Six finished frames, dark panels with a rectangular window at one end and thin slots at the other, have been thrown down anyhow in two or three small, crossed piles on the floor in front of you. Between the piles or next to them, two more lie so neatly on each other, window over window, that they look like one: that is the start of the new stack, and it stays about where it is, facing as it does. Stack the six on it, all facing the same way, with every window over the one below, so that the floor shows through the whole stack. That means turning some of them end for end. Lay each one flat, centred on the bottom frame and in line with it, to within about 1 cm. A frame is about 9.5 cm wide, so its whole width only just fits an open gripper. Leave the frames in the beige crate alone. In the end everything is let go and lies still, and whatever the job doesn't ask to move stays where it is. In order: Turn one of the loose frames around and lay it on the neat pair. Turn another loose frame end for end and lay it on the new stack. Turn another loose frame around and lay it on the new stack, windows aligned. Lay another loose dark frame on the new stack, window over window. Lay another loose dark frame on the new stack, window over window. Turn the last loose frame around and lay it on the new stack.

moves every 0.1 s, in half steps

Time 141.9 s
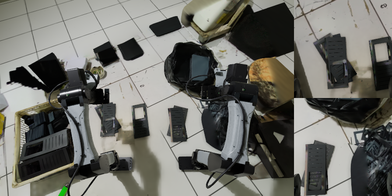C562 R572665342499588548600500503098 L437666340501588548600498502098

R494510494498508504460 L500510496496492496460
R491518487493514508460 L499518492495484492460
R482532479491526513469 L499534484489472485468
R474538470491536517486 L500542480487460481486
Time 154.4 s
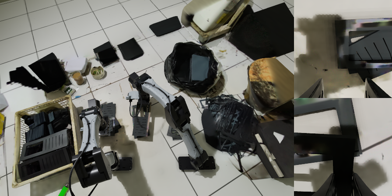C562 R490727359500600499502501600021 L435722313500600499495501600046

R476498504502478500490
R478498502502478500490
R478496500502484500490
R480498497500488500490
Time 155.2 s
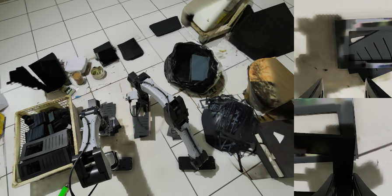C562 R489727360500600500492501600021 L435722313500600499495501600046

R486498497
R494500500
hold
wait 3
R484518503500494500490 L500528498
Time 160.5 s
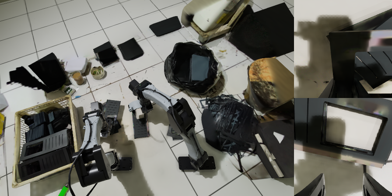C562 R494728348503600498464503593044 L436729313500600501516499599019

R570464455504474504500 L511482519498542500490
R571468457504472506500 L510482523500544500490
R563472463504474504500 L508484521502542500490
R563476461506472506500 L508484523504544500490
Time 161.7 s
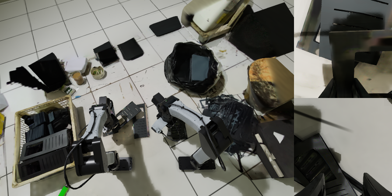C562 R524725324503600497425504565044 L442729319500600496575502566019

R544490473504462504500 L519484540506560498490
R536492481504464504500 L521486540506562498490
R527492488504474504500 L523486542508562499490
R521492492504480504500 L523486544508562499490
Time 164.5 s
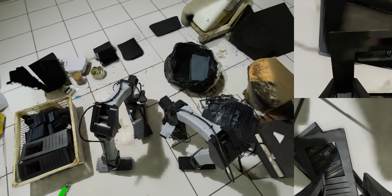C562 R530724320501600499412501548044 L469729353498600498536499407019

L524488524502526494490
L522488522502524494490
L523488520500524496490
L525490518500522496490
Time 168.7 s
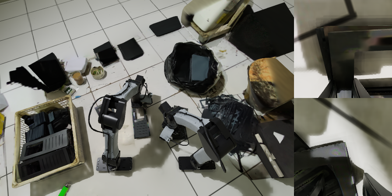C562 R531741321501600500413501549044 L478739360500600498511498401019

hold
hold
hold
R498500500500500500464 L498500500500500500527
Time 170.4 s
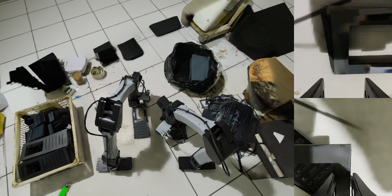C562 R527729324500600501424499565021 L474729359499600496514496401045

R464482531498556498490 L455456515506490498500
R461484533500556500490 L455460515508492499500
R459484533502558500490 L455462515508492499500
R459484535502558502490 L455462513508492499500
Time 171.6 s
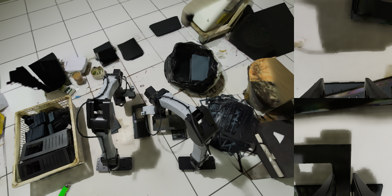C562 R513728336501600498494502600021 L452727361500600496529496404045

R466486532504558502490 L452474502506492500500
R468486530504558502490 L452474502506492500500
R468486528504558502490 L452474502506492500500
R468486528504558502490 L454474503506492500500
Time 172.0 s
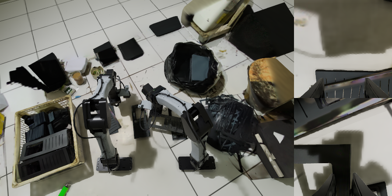C562 R508728341501600499526501597021 L444727361500600496534496406045

R470488526502558500490 L454474505506492500500
R470486526502558500490 L454474505506492500500
R470488526504558502490 L451474506506492502500
R470486526504556502490 L453474509506492502500
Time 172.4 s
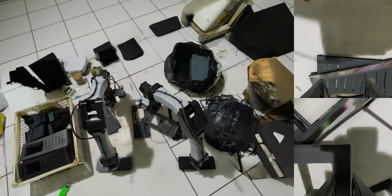C562 R505728344501600498552501585021 L437727361501600496539496408045

R470486524504556502490 L453474513508492503500
R470486524504558502490 L451476512506490502500
R472488520504558500490 L449480512506490502500
R472488520502558500490 L449482512504490502500
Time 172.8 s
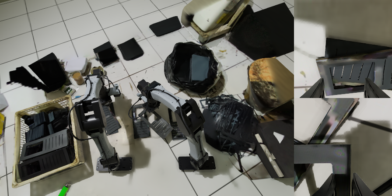C562 R502728347501600499574500568021 L429726361501600498544498410045

R472488520502558502490 L449488508502492502500
R472488520504556502490 L449488508502492502500
R479486512504542502490 L463488507
R479486510504538500490 L467486508502494502500
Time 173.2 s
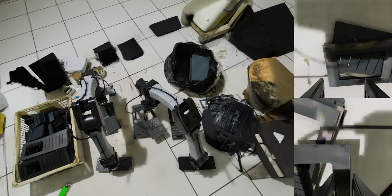C562 R499728349501600499588500547021 L423726362501600498548498412045

R479486510504534500490 L469486508
R479488512504534502490 L467488510502494502500
R483488509504526500490 L473488508
R483488509502524500490 L475488506
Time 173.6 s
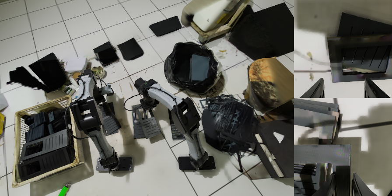C562 R498728350501600498594499533021 L420726362501600498550498413045

R483488509504522500490 L475488506502496502500
R483488509504524502490 L473488506
R485488509504520502490 L477488506
R485488509504518502490 L481488507502496502500
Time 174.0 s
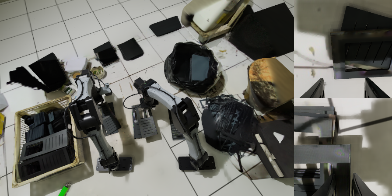C562 R497728350501600498597499524021 L417726362501600498551498414045

R485488509504516502490 L481488507
R485488507504512500490 L483488507
R485488507504508502490 L486488505
R488488505 L490486505
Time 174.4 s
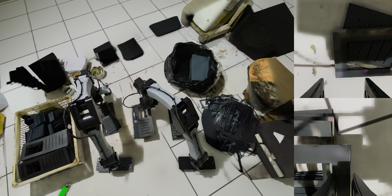C562 R496728351501600498599499517021 L416726362501600498552498414045

R490488505 L490486505
R490488505 L490486505
R492490505 L490488505
R494494504 L492490505
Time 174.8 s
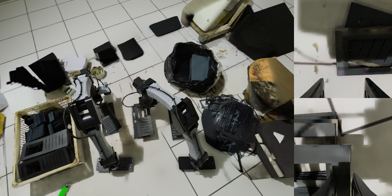C562 R495727351500600500599500516021 L415725363501600499552499415045

L494494502
L496498502
hold
hold
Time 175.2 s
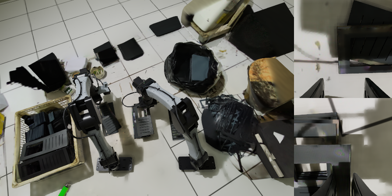C562 R495727351500600500599500516021 L415724363500600499552499415045

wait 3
R488514505500504498490 L502526498
R477528508500508500490 L502548498
R479528506500508500490 L505552492496502498500
R486526503500508500490 L507556484494502498500
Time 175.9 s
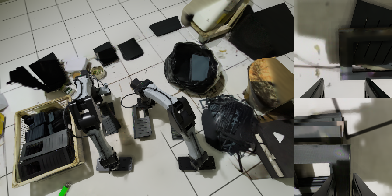C562 R493731351502600498599499514021 L415729364500600499552500415045

R485518509502508502490 L505552488
R485518511504506502490 L505548488
R487518509 L505544486
R489514507 L505538486
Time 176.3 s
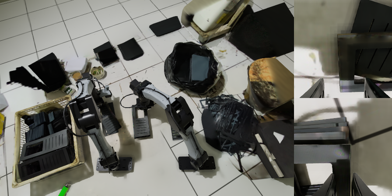C562 R491734352501600498599499511021 L415735363500600500552500414045

R494508506 L505528488
R498512506 L505526488
R498516506 L505528490
R500522504 L505532488
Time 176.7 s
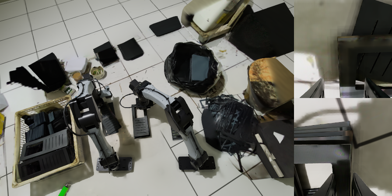C562 R490734353500600499599500511021 L414737364500600500552500414045

R504522498 L507528486
R506524496 L507524486
R508524495 L505522488
R509522493 L505520488
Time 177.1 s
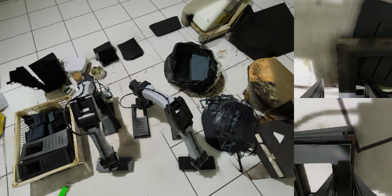C562 R489736354499600500599501511021 L415739363500600500552500414045

R511520493 L505518488
R509518493 L505516488
R508516495 L505514488
R509516493 L505514488
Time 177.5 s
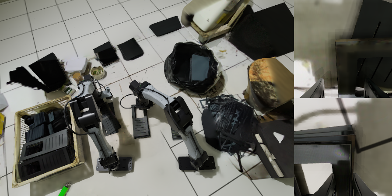C562 R490737353500600500599500511021 L415739363500600499552499414045

R506512494 L505514488
R504506498 L505510492
L502506496
hold
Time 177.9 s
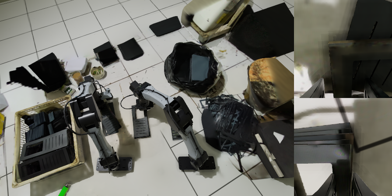C562 R490738352500600499599500511021 L415741362500600498552498414045

hold
hold
hold
R502500500500502500525 L502500500500502500464
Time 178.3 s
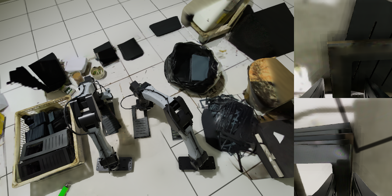C562 R490738352500600499599500511025 L415741362500600498552498414035

R502500500500502500525 L502500500500502500464
R502500502500502500516 L500500502500502500484
L500502500498500500491
L500500500500500500491
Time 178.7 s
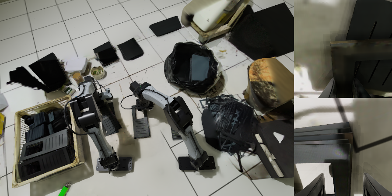C562 R490738352501600499599500510044 L415741362500600498551498414019

L500500500500500500491
R498476506504500504500 L500480506506500502490
R493452510509500509500 L497458512512500503490
R500436506511500509500 L509434513514506505490
R508420505511500511500 L523410514514510505490
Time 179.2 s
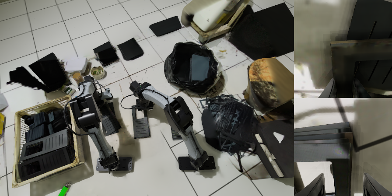C562 R490736353500600500599500510044 L415739362500600499551499414019

R531420494508500507500 L547408512512514503490
R549432486 L569418513510518503490
R559448482500500500500 L573432514508518503490
R566460481 L577442510508516501490
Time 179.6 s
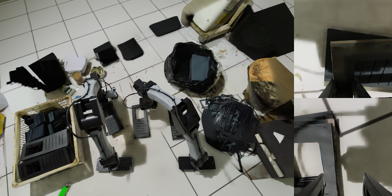C562 R497730350499600501600501508044 L426733361500600497541497409019

R566464479500498500500 L578448506508514501490
R570464477500496500500 L584452500508512501490
R549466488 L564460497506508500490
R549468488504496502500 L567468491504506500490
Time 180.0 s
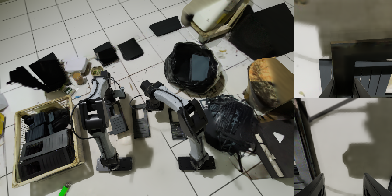C562 R506729346501600498600499508044 L437730361500600497533497405019

R555472484 L573472489504508500490
R565472485504498502500 L587470486504512500490
R549472494506498504500 L567468489506508500490
R547474493506496504500 L565468491506506500490
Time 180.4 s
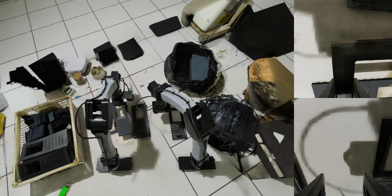C562 R516728343502600496600498507044 L450730360499600496524496403019

R551478488506496504500 L571470489506508498490
R559476486506496504500 L579470488506510498490
R545474493508496505500 L567470489506508498490
R536476495508494505500 L557470490508504499490
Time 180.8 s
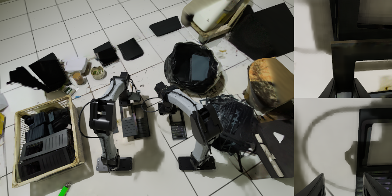C562 R524728340502600496600498506044 L461730358499600496516496401019

R533480494508494505500 L549470492508502499490
R533480494508496505500 L545470491508504499490
R526478498508496505500 L538470495508502499490
R520480500508496505500 L532470496508502499490
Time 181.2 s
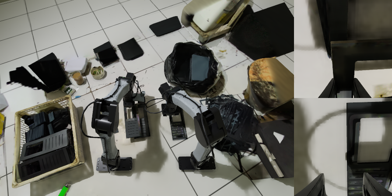C562 R528727338502600496600499506044 L467730357498600496512496401020

R516482501506496502500 L526470498508500499490
R516482499506496502500 L524470500508500497490
R516482499506496502500 L522470500508500497490
R518480499506498502500 L524470500506500496490
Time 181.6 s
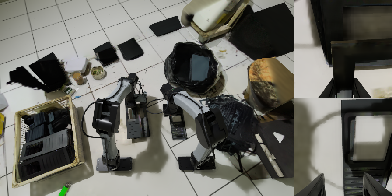C562 R530727338502600496600499507044 L470730356498600496510496401020

R518480501506498502500 L526470500508500497490
R514480501506498502500 L522470502508500497490
R510482501506496502500 L518470503508498497490
R506482500506496502500 L514470503508498497490
